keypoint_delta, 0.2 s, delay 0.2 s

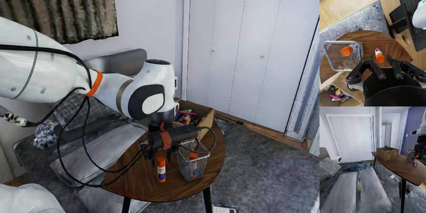R -7 482 538, 0 100 0, -93 0 -36, 55. Camera 570, -1 45 89, 100 2 0

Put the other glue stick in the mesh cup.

R500497501496500498504500502
